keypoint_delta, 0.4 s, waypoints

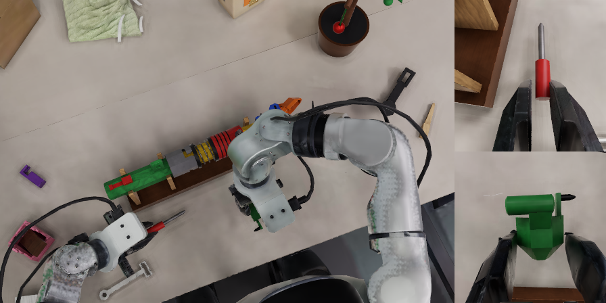R 54 878 176, 10 96 -26, -88 -3 -47, 38. L -135 901 132, 62 66 43, 53 5 -85, 12. Camera 940, 0 96 30, 100 0 0

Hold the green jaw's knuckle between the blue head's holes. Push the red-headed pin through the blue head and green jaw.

R565453505381502503448494546 L530450518487506512510495494
